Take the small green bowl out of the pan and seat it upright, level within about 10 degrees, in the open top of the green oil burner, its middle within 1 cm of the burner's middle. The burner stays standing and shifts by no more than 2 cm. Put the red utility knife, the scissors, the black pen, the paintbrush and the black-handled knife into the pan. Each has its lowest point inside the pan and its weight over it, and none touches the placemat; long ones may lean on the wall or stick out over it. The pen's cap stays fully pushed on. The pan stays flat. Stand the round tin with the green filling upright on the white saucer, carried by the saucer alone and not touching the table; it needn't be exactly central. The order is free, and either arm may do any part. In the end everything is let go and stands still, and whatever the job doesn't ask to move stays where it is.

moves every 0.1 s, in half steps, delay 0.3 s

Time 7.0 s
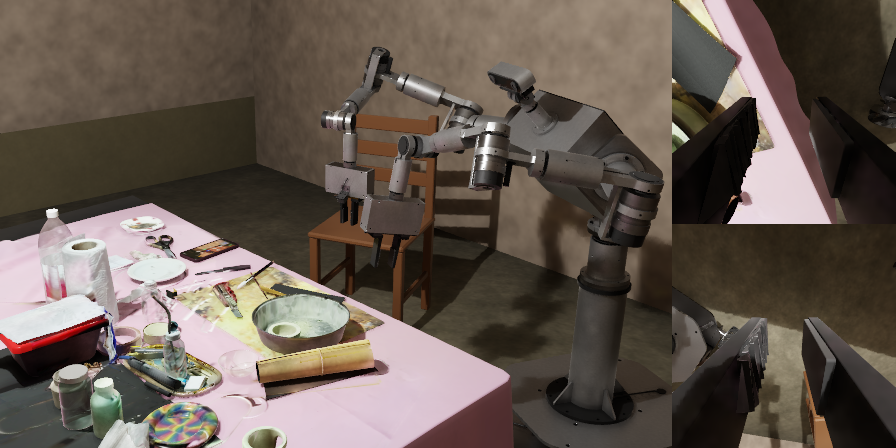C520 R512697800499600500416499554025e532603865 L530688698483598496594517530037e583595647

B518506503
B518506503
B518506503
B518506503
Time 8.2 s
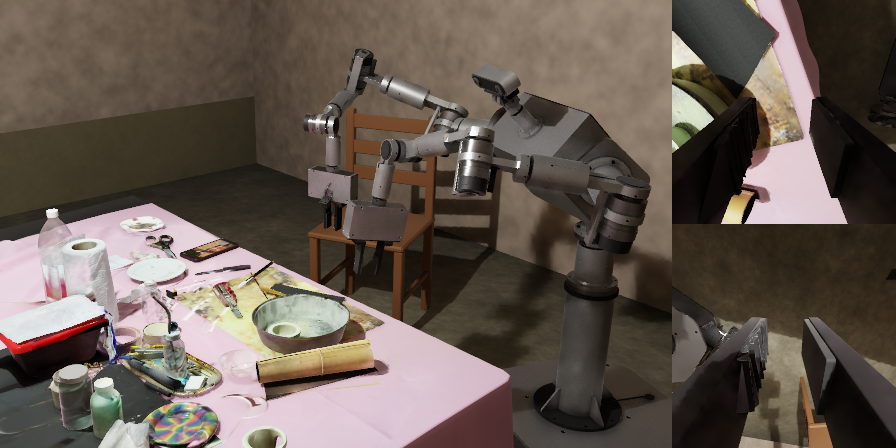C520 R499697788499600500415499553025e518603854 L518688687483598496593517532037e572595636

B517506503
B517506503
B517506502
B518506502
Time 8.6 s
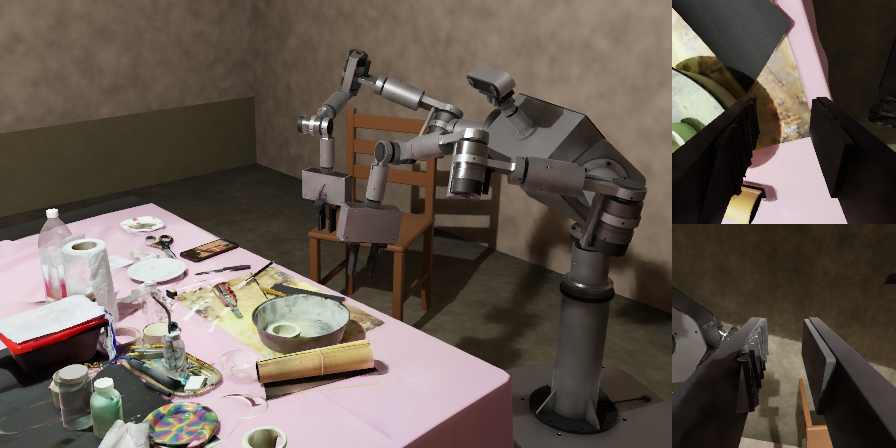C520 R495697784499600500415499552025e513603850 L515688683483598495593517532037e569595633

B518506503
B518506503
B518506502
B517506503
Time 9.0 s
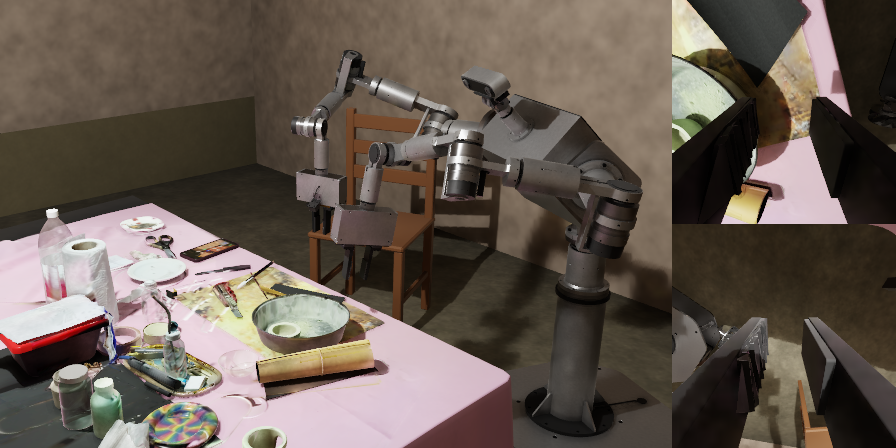C520 R491697781499600500415499552025e509603846 L511688680483598495593517533037e565595630

B517506503
B517506502
B518506502
B518506503
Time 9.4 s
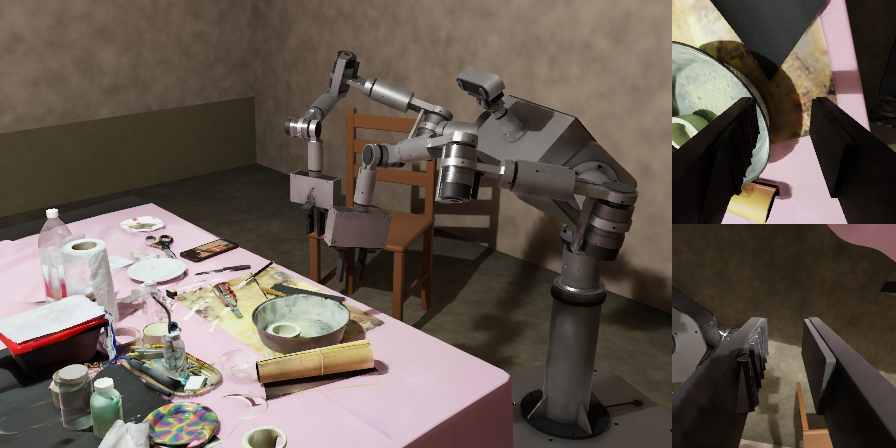C520 R487697777499600500414499552025e505603843 L508688676483598495593517533037e562595627

B518506503
B518506503
B517506503
B517506502
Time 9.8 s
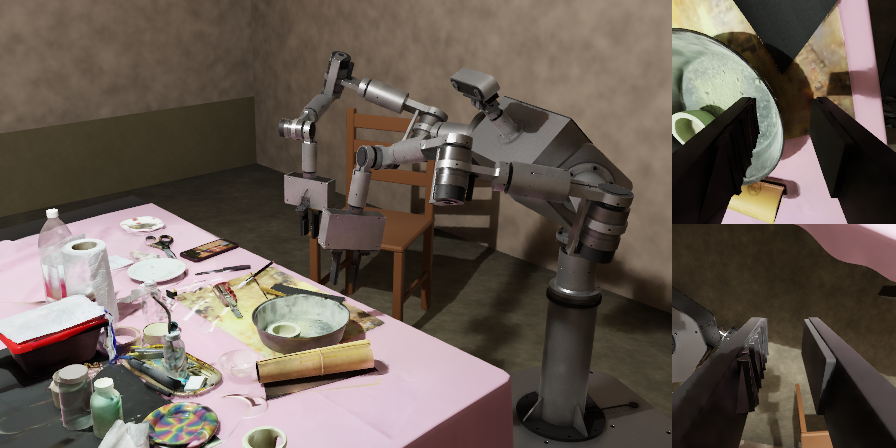C520 R483697773499600500414499551025e500603839 L504688672483598495593517533037e559595623

B517506502
B518506502
B518506503
B518506503
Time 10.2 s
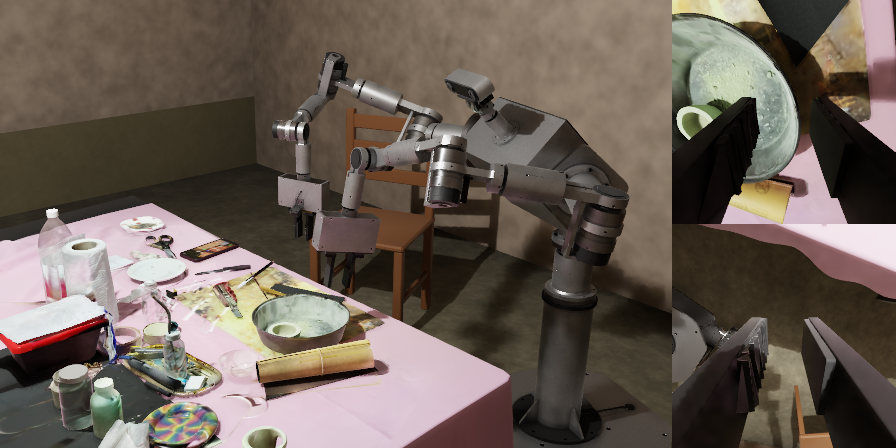C520 R479697770499600500414499551025e496603835 L501688669483598495592517534037e556595620

B518507503
B518507503
B517506503
B517506502
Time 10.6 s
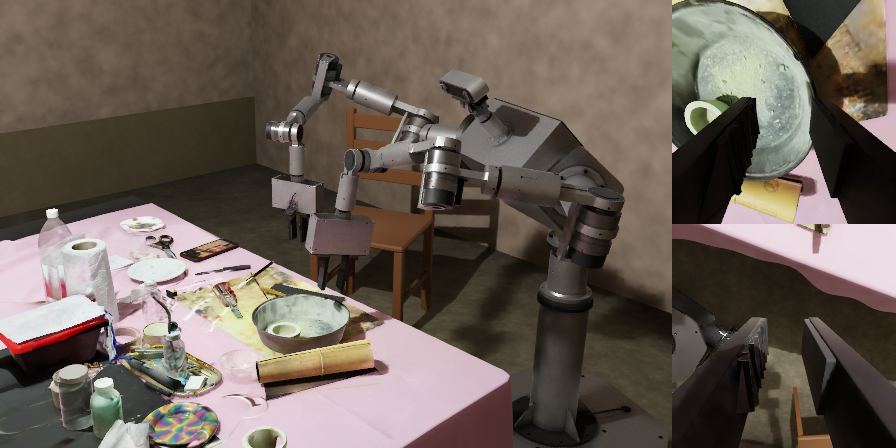C520 R475697766499600500414499550025e492603832 L497688665483598495592517534037e552595616

B517506502
B518506502
B518506503
B518506503
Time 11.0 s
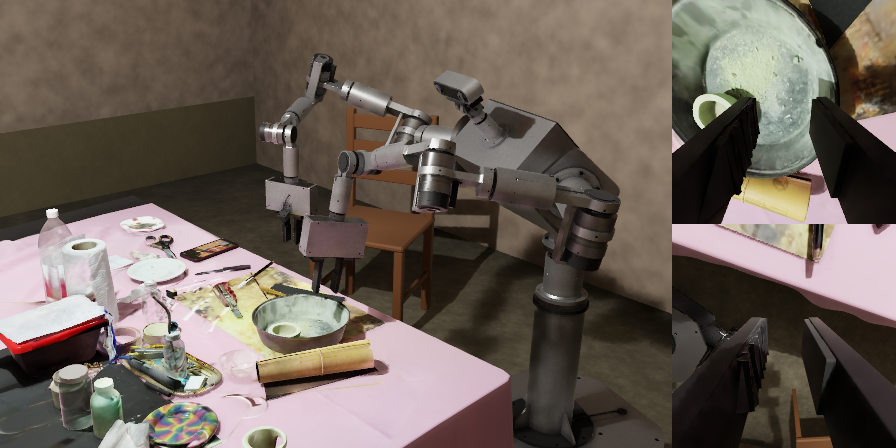C520 R471697762499600500413499550025e487603828 L494688661483598495592517535037e549595613

B518506503
B518506503
B517506502
B517506502
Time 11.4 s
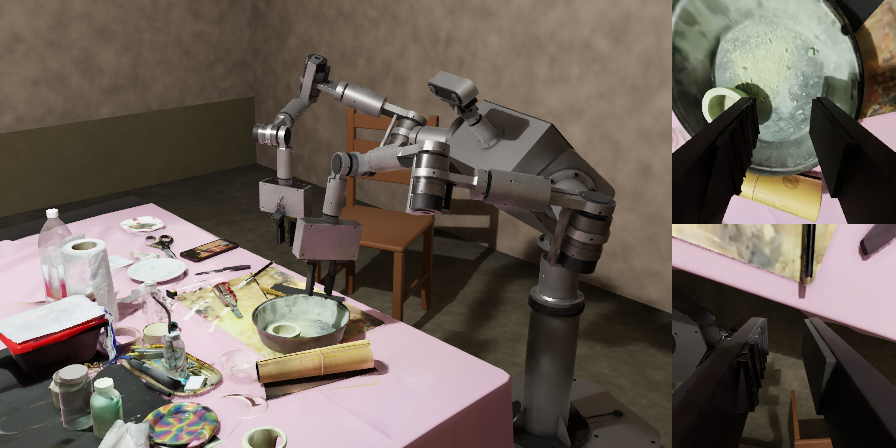C520 R467697758499600500413499550025e483603824 L490688658483598495592517535037e546595609

B517506503
B518506503
B518506503
B518506503
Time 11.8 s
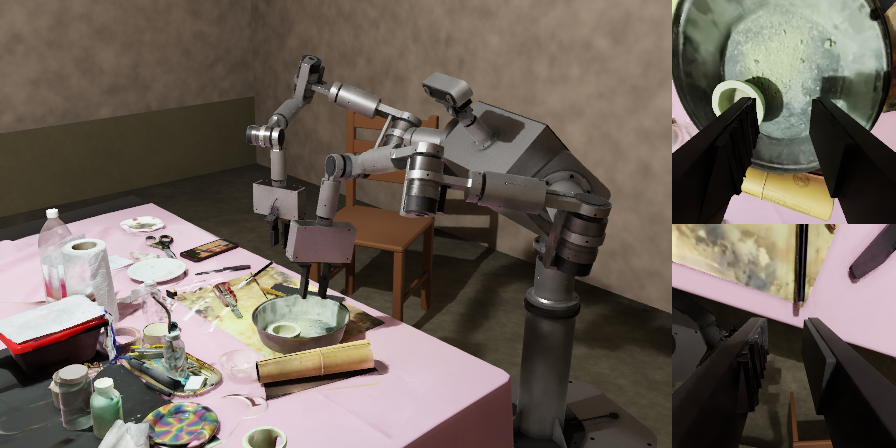C520 R463697754499600500413499549025e479603820 L487688654483598495592517536037e543595606

B518506503
B518506502
B513505502
B508504501
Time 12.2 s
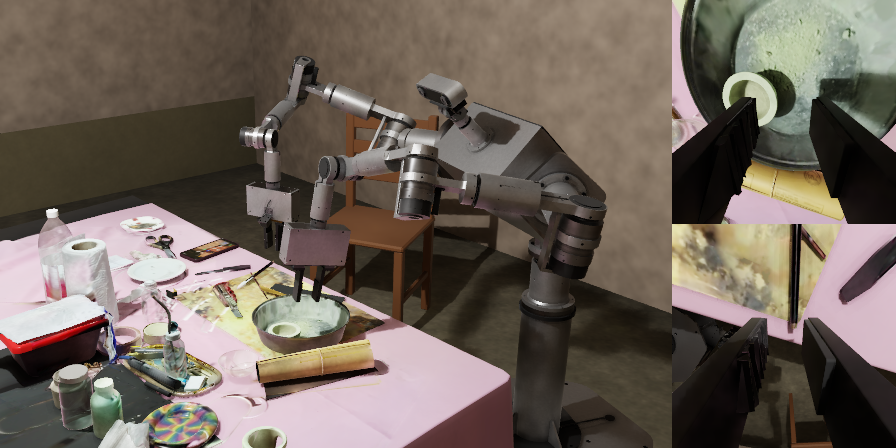C520 R459697750499600500413499549025e474603816 L483688649483598495592517536037e539595602

hold
hold
hold
hold
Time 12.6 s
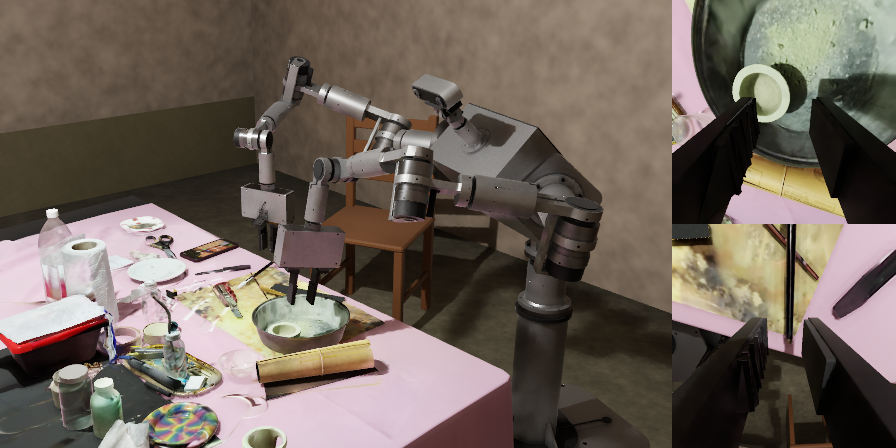C520 R457697748499600500413499548025e472603814 L481688647483598495592517536037e537595600

L496516499
L493532495
L491552490497500501500
L489566489
L495556492
L499542497
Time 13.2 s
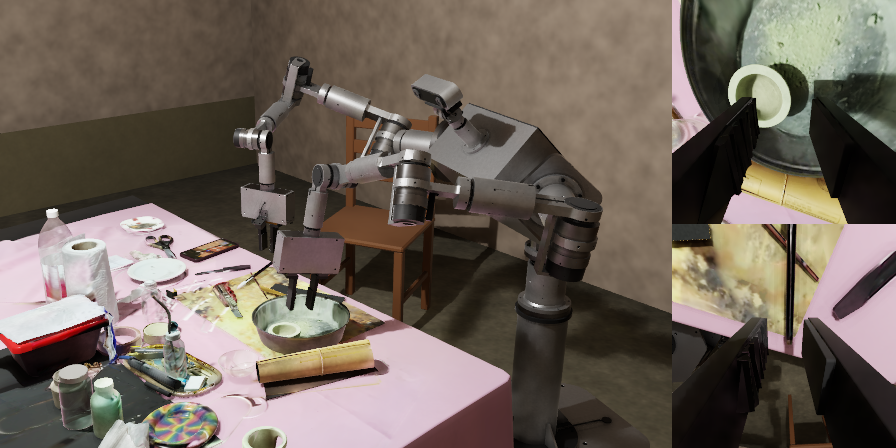C520 R457697748499600500413499548025e472603814 L480697646483598494592518536037e536599600

L500530500
L503522499
L503510499
hold
